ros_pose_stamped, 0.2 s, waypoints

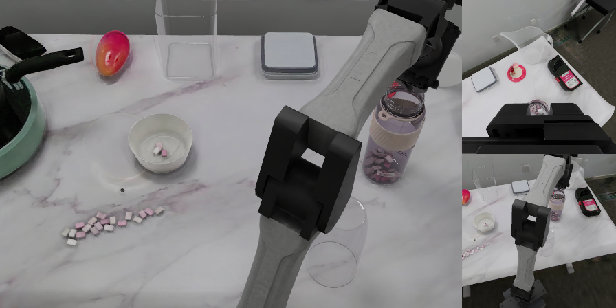R 287 -385 218, 34 -50 -79, -80 -60 3, 7. Camera -285 103 941, 59 -19 -79, -31 -95 0
pose: {position: {x: 0.2872, y: -0.3847, z: 0.2185}, orientation: {x: 0.849, y: -0.419, z: 0.281, w: 0.159}}
gripper: {position: 0.0068}

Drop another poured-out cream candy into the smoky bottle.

pose: {position: {x: 0.2954, y: -0.3761, z: 0.2251}, orientation: {x: 0.848, y: -0.415, z: 0.296, w: 0.146}}
gripper: {position: 0.0256}
